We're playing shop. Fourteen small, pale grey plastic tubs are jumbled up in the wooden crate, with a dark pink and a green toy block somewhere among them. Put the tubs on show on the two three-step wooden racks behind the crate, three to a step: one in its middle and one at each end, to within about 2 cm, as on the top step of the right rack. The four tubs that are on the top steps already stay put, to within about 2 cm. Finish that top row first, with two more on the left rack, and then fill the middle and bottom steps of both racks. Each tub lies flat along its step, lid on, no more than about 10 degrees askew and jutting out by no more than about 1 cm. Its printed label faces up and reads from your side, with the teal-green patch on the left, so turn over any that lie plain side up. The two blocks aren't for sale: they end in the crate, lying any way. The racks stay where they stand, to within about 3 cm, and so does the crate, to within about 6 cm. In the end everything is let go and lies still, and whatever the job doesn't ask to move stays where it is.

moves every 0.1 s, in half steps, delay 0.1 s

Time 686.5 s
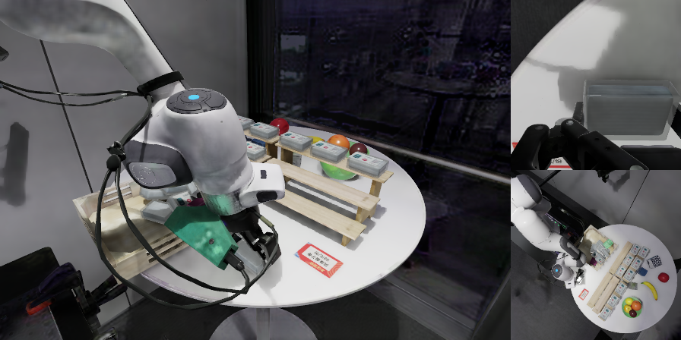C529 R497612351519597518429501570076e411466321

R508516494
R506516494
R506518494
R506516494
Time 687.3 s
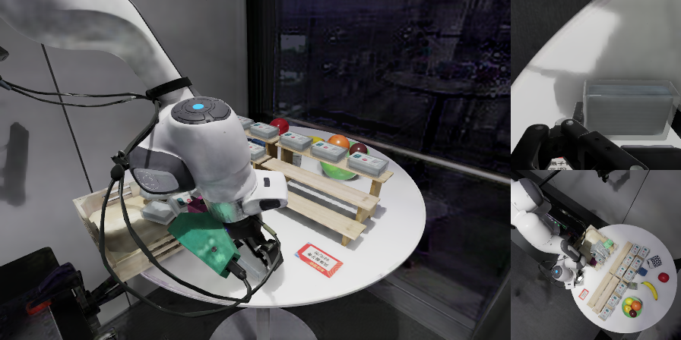C529 R498614350518597518430500571076e414468322

R499496501
R497496500
R497496500
R497496500
R497496500
R497496500
R497496500
R497496500
R497496500500500500514
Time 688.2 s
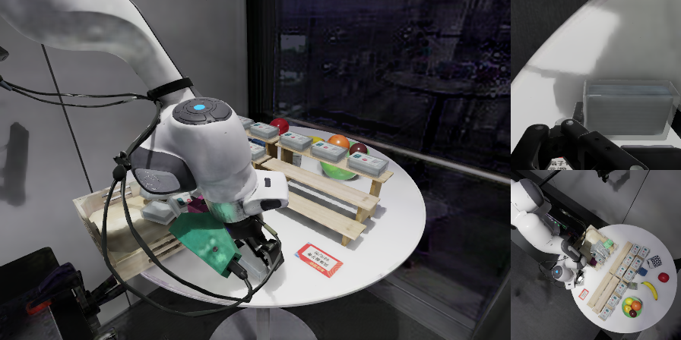C529 R498614350518597518430500571076e414468322

R497496500500500500507
R497496500500500500507
R497496500
R497496500
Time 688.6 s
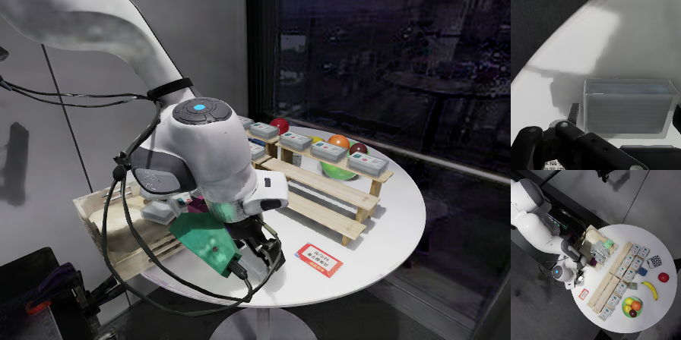C529 R498614350518597518430500571083e414468322

R497496500
R497496500
R497496500
R496498499
R496500499
R496500496
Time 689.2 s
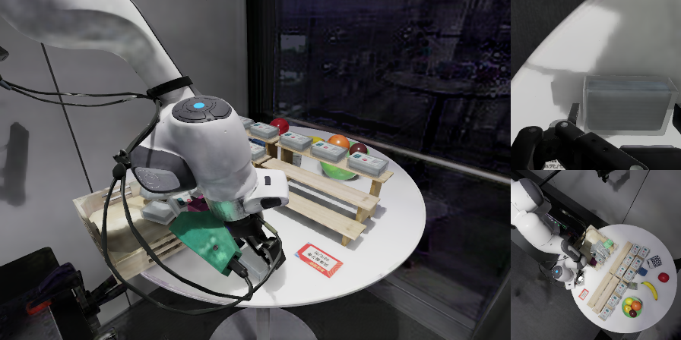C529 R498614350519597518430500571083e414468322

R490504496494500506500
R484506496490500510500
R483506495479500522500
R484504493471500533500
R491500492461502540500
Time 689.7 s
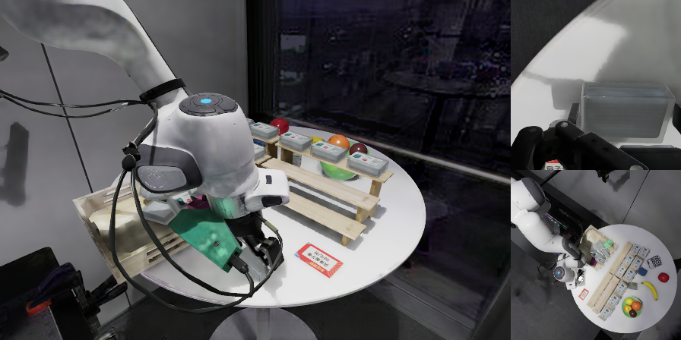C529 R496615349513598512429501570083e413467323

R504496493456502543500
R515500490450502546500
R524510487446502548500
R529524484441500546500
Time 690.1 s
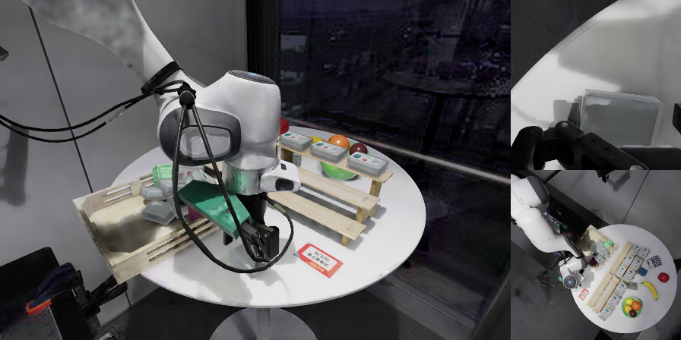C529 R490611349489599495429496570083e411469328

R534534482439498546500
R534538482439498544500
R534538482440496542500
R532536484448496536500
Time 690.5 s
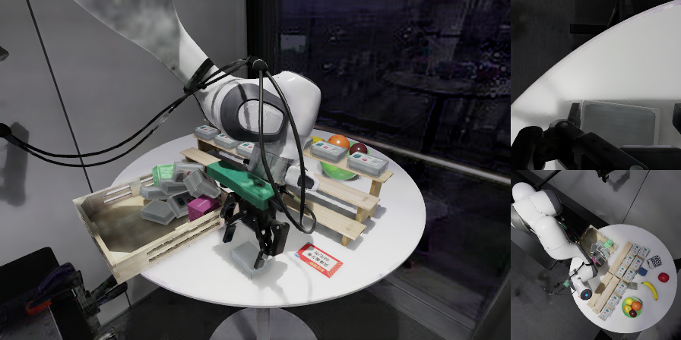C529 R489610347463587469430495571083e420480339

R531532485454496531500e582630559
R529528487464498523500
R527524487471498519500
R524522490480500512500
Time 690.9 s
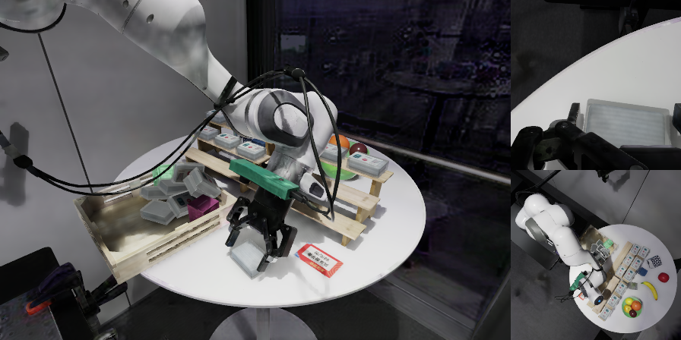C529 R490611347453576455429497570083e427491346

R524520490486500506500
R520520491489500503500
R517518491492500503500
R514518491493500502500
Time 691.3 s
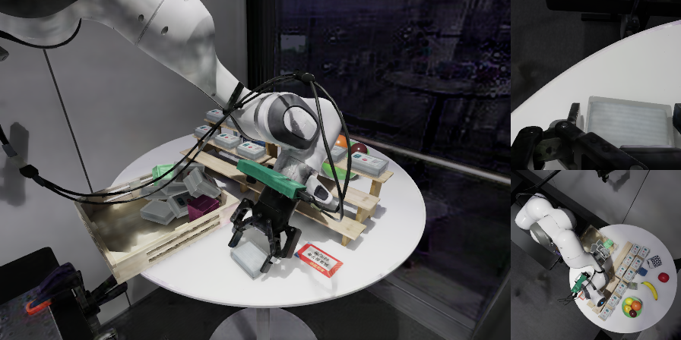C529 R491612346450572452429498570083e430496348

R514520494494500500500
R514516497
R510510501
R504500504
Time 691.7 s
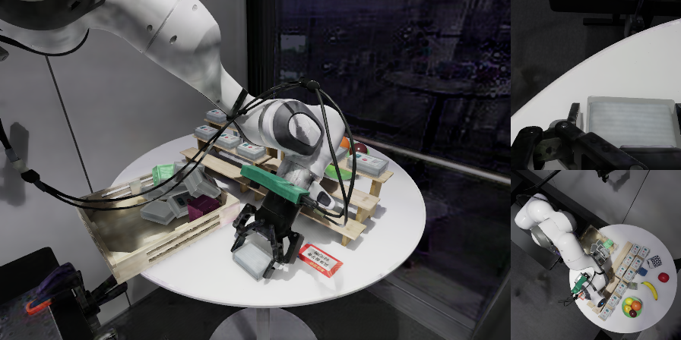C529 R493614345450571450429499571083e432499347

R501496504
R497492503
R496494501
R494494500
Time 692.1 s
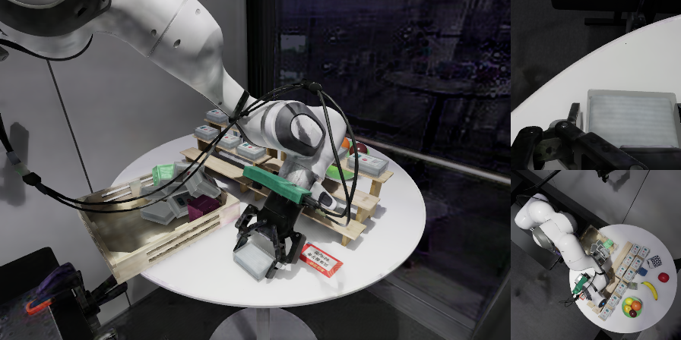C529 R494615345450571450429500570083e433500348

R494494500
R494494500
R494494500
R494494500
R494494500
R496496499
R494498497
R494500497
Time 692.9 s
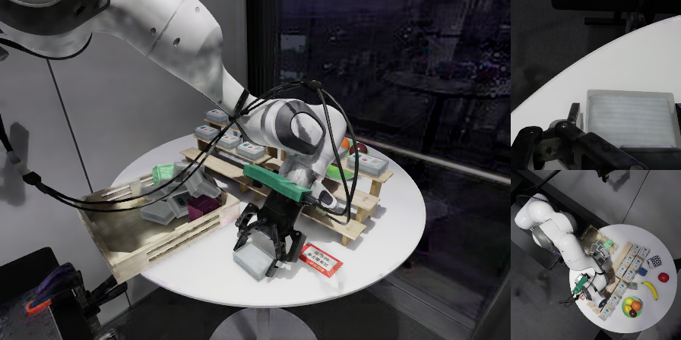C529 R494614346450571450429500570083e432500348

R494500497
R497502497
hold
hold
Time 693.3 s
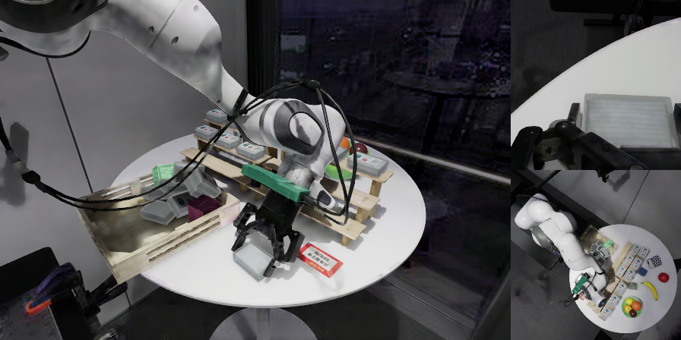C529 R492614345450571450429499571083e432499348

R504502499
R506502500
R506502500
R506502500500500500460
R503502500500500500460
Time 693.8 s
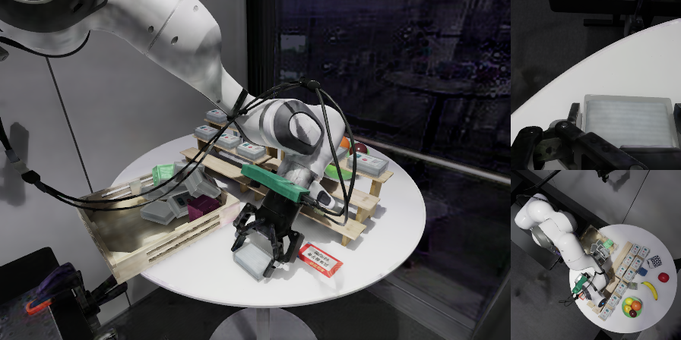C529 R492614345450571450429499571083e432499348

R503502500500500500460
R503502500500500500460
R503502500500500500460
R503502500500500500460
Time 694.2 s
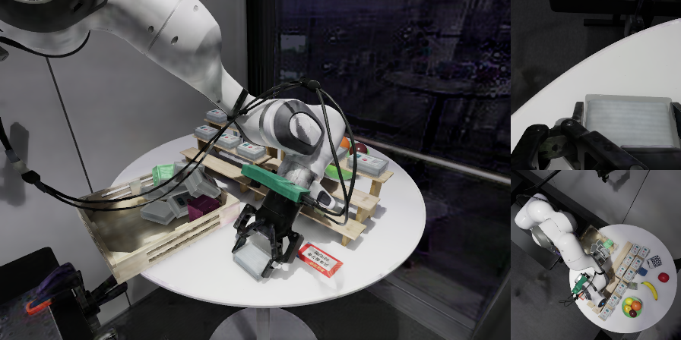C529 R493614345450571450429499571077e432499347

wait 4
R501492501504498499490
R503482503508498497490
R501480504528494491490
R499478504545492485490
R490480504570486476490
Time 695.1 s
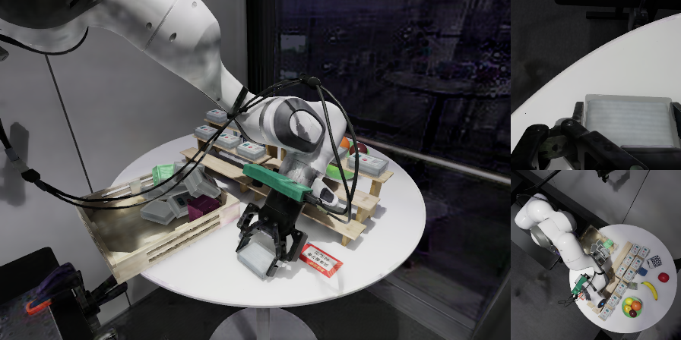C529 R496614346454575452428499569077e431496346

R479478507589484471490
R475480509598482467490
R472484512600480463490
R472486515594480460490
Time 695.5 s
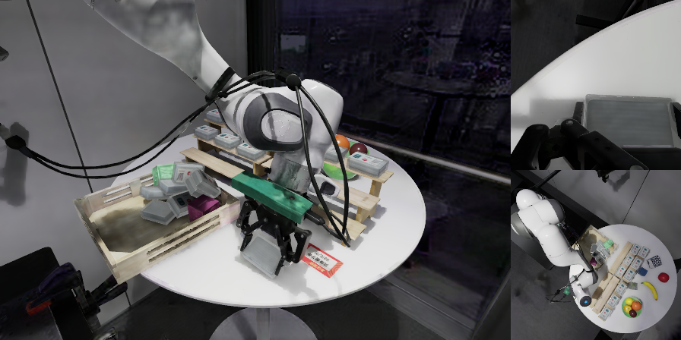C529 R499613346471594481420487559077e424480335

R475490517584480459490
R478490517571482460490
R483492514562482462490
R488490516552484466490
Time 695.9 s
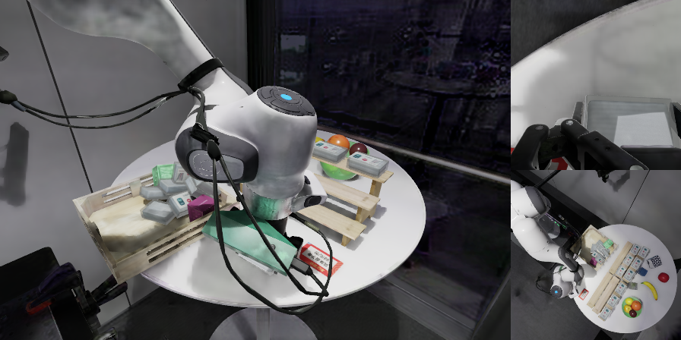C529 R498612348491597521412483543076e417470322

R492490514546486469490
R496488513541488472490
R499486513538490472490
R499484513533492474490
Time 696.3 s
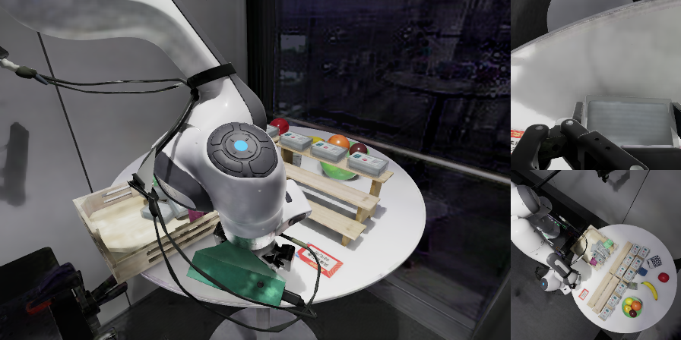C529 R497613349504590543406488533076e417468317

R500484514532492475490
R500482514532492478490
R502482516532494478490
R503484514532494478490
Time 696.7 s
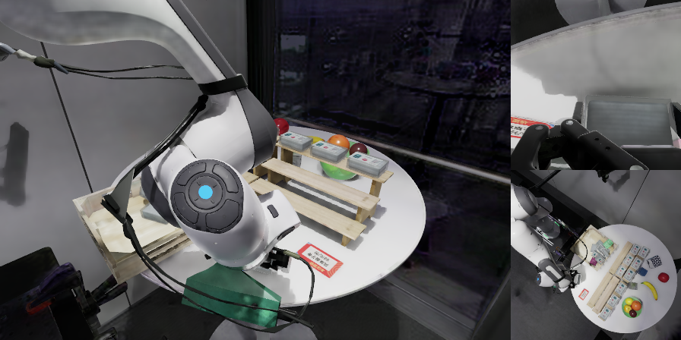C529 R497613349513582556404496528076e418468314

R503488514529496478490
R503494514525496483490
R506500514522498485490
R507508515517498491490
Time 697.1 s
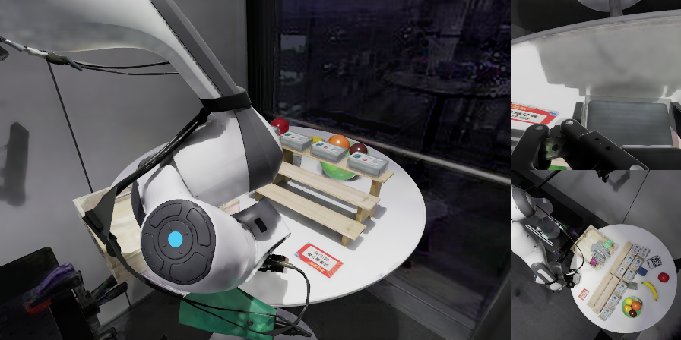C529 R497612349517576563403501525076e419468312

R510514515513500493490
R512512514510500496490
R513506515510502496490
R516500515510502496490
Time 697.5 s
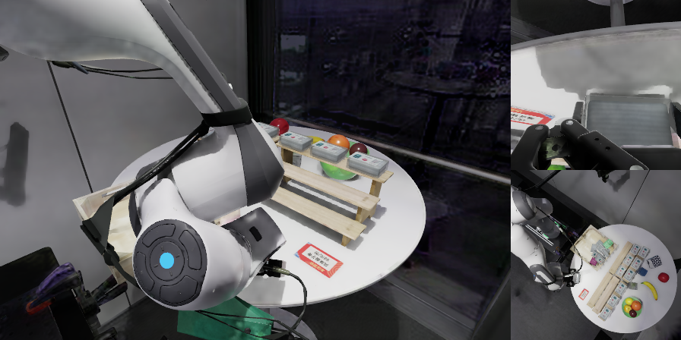C529 R495614349518574565403502524076e420469312

R517496514510502496490
R517496514508502494490
R517496514508502494490
R517498511507500496490
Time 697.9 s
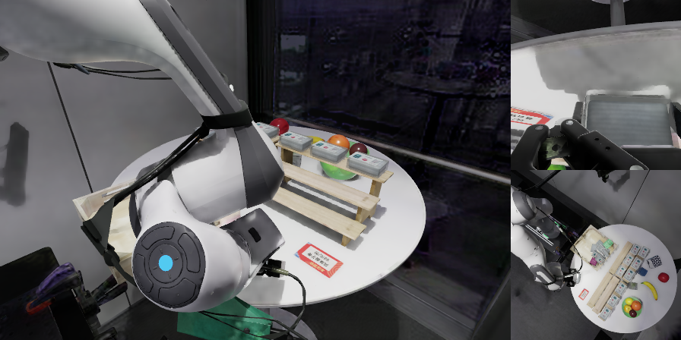C529 R496614350519573566403502525076e421469311

R514500505
R511502503
R507504501
hold
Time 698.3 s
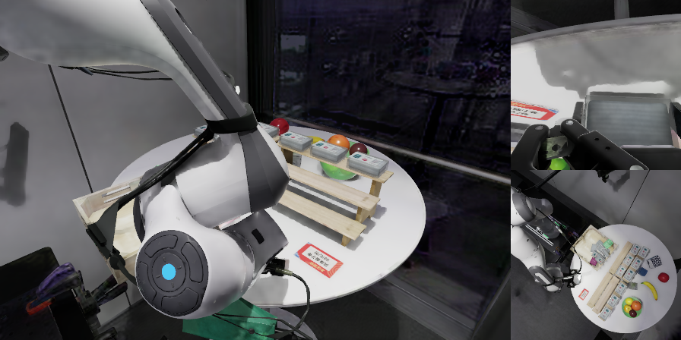C529 R498614351520571568403503525076e422470311

hold
hold
R497498500
R497498500
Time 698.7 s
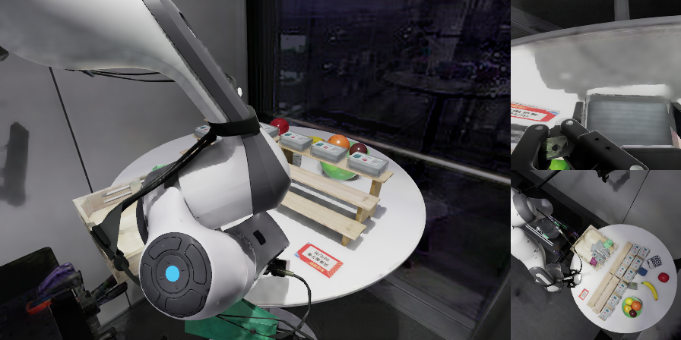C529 R498614351520571568403503525076e423470311

R497498500
R497498500
R497498500
R497498500
R497498500
R497498500500500500514
R497498500500500500507
R497498500500500500507
R497498500
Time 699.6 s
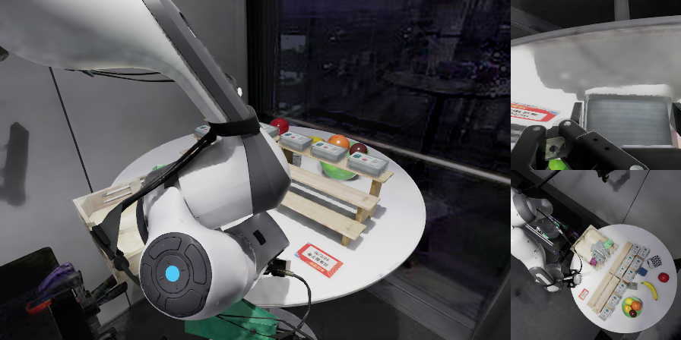C529 R498614351520571568403503525081e423470311

R497498500
R497498500
R496498499
R497498497
R497498497
R497498497
R497498497
R498498493489502503500
R501498487479502507500
R501494490462502511500
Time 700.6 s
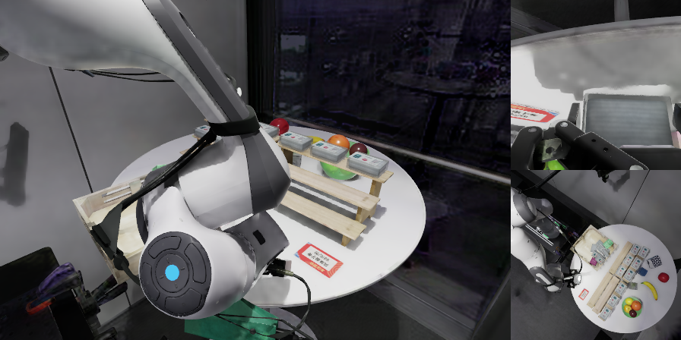C529 R498615351520572567403503525083e422470312

R500488497448500517500
R501484504445500517500
R504480510447502515500
R507484507451502511500
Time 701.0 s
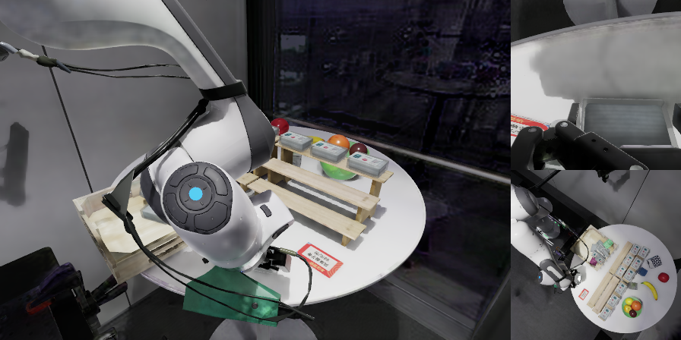C529 R497615350513587548403501524083e418468316

R506492497454502511500
R500498492456502511500
R494500489456504511500
R497498489452504509500
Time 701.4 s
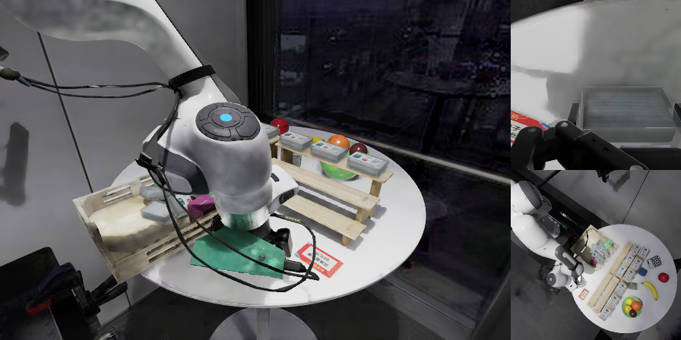C529 R497613351506597524403500524083e414468321

R501496490451502511500
R503494494445502514500
R511492494439502514500
R523492494434502514500
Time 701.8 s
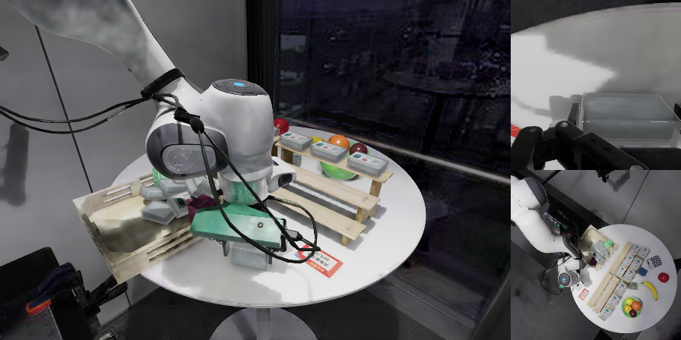C529 R493612349498600499403499524083e411468327

R532498492428502514500
R538506492425502514500
R545510491422500511500
R549512489424500510500
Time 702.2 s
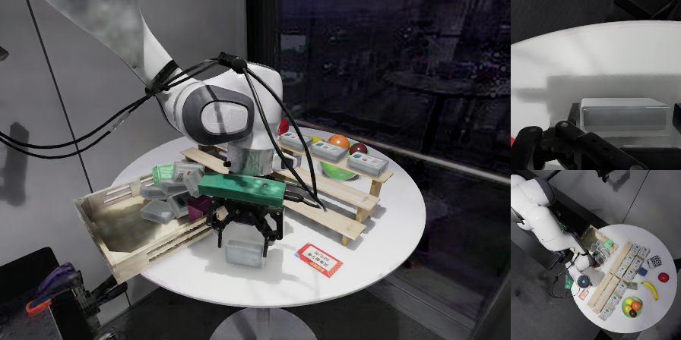C529 R491609350489596474403495525083e411471334

R549512489427498507500
R549510489435498504500
R548506488442498503500
R546504489453498499500
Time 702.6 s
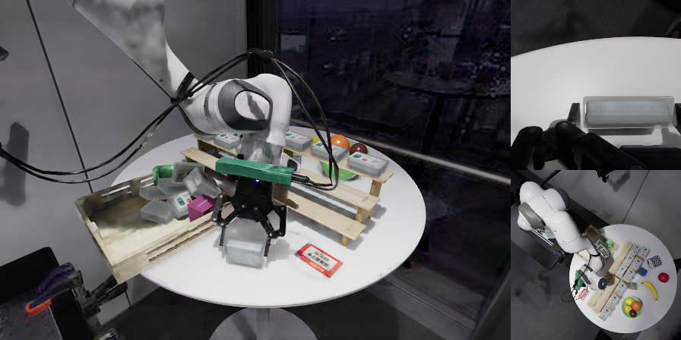C529 R491610349481583447404494526083e415482347

R545500488460498498500
R541498489472498495500
R538498489479498493500
R535498489483496492500
